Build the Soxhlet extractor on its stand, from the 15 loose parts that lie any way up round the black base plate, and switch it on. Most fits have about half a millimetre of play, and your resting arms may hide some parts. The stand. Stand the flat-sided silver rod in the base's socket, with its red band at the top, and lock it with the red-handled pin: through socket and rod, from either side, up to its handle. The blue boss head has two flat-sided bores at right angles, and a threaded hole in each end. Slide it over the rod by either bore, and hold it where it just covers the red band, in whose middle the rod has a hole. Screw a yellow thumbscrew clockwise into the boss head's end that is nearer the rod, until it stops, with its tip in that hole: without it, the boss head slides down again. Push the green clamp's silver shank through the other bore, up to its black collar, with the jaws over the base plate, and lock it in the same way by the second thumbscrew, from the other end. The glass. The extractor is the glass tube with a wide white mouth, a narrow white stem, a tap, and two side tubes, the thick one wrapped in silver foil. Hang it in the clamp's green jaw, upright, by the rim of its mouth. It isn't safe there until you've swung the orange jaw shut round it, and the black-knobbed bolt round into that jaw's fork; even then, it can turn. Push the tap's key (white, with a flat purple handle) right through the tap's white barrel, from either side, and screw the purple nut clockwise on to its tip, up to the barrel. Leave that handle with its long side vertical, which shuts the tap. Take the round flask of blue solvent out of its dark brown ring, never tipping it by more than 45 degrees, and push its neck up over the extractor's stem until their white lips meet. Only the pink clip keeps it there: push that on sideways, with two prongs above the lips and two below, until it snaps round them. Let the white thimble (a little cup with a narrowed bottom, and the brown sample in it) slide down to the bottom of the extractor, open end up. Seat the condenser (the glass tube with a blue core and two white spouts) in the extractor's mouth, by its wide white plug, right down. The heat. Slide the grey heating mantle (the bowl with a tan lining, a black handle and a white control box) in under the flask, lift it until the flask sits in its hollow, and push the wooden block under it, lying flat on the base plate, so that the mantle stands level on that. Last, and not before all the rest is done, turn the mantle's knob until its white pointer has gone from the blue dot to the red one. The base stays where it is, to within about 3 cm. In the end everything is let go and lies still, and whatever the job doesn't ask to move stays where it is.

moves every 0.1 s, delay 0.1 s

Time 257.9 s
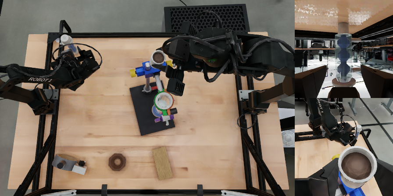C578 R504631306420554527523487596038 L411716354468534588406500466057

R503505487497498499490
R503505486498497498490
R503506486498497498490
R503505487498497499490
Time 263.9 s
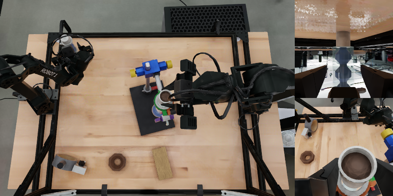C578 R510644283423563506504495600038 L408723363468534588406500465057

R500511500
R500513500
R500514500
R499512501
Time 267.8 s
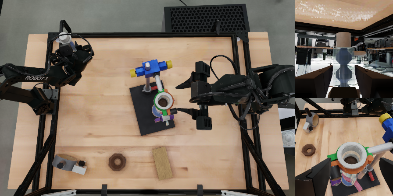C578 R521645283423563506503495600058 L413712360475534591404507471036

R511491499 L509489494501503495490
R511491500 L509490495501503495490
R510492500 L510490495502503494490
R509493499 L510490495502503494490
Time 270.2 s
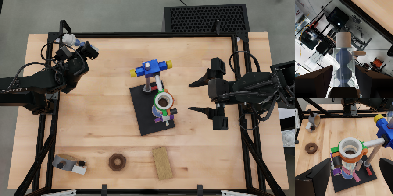C578 R528639282422563506503495600058 L436690348514531594423563491036

L510489494499502490490
L510490495499502490490
L510490495499502491490
L510490494499503490490
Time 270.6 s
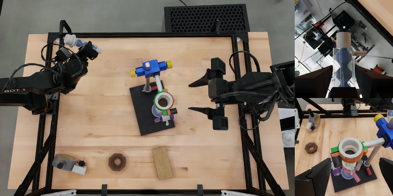C578 R528639282422563506503495600058 L441686345522530593432573492036

L510489494499502490490
L510490494499502491490
L510490494498502491490
L509490495498502490490
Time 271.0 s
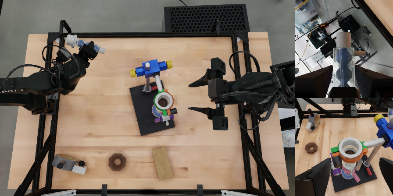C578 R528639282422563506503495600058 L445682343528528592442581493036

L510489494498503490490
L509490494498503491490
L510489494498503491490
L510490495498502491490
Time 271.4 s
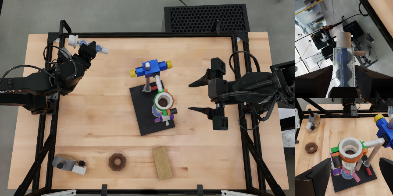C578 R528639282422563506503495600058 L449678341535527590452588492036

L510490494498502490490
L509490494498502491490
L509490494497503491490
L509489494497503491490
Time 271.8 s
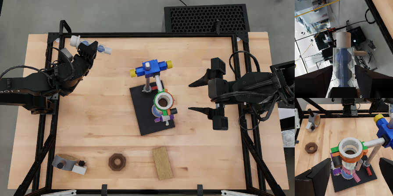C578 R528639282422563506503495600058 L452674339540525588462592491036

L509489493497503490490
L509489493497502491490
L509489494497502491490
L509489494497502491490
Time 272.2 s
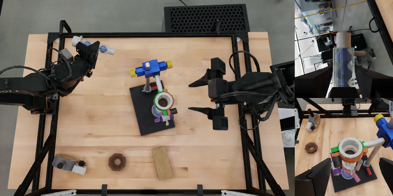C578 R528639282422563506503495600058 L456670336546523586475596488036

L510489493497503490490
L509489494497503491490
L509490494497503491490
L509489493496503491490
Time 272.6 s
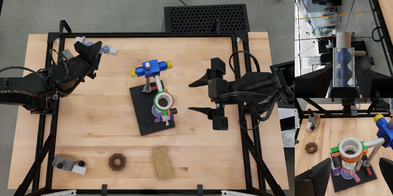C578 R528639282422563506503495600058 L459666334551520583486598485036

L509489492496503491490
L509489493497503491490
L508490494497502492490
L509490493496503492490
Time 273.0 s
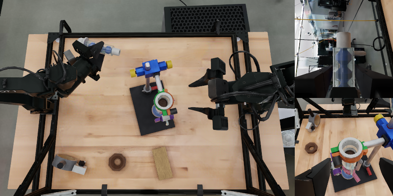C578 R528639282422563506503495600058 L463662331556518581497598481036

L509489493496503491490
L508490493496503491490
L508490493496503492490
L509489492496503492490
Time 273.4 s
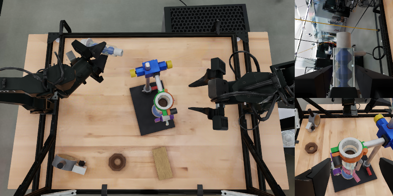C578 R528639282422563506503495600058 L466657328562515577508596475036

L509488492496503491490
L508489492496503492490
L508490493496503492490
L508489492496504492490
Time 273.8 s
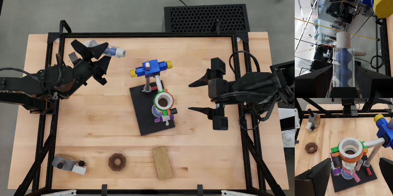C578 R528639282422563506503495600058 L469653325566512574518593469036

L509490492496504492490
L508490492496503492490
L508490492495503492490
L508489492495504492490
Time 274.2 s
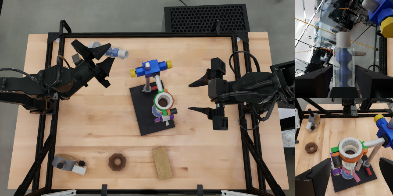C578 R528639282422563506503495600058 L473649322570509571526589463036

L508489492495504492490
L508490492496504492490
L508490492496503492490
L509489491495504492490
